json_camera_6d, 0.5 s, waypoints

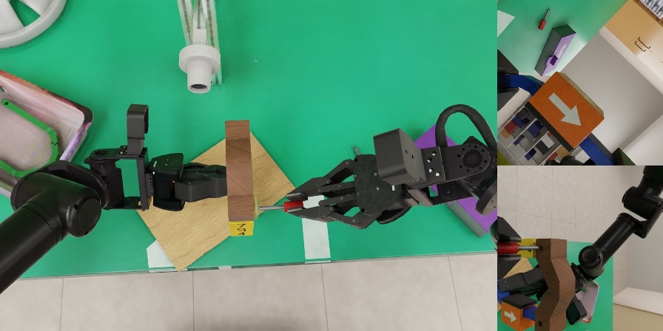R 68 51 678, -87 21 45, -6 -94 33, 13. L -21 26 857, 100 -2 2, 3 44 -90, 12. Camera 978, 0 -33 -94
{"right": {"position": [0.068, 0.051, 0.678], "rotation": [-0.491, -0.259, -0.832, -0.059, -0.943, 0.329], "gripper": 0.013}, "left": {"position": [-0.021, 0.026, 0.857], "rotation": [-0.008, -0.899, -0.438, 0.031, 0.438, -0.899], "gripper": 0.012}}

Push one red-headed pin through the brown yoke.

{"right": {"position": [0.054, 0.052, 0.679], "rotation": [-0.490, -0.259, -0.833, -0.061, -0.942, 0.329], "gripper": 0.000}, "left": {"position": [-0.021, 0.026, 0.857], "rotation": [-0.008, -0.899, -0.439, 0.031, 0.438, -0.898], "gripper": 0.000}}
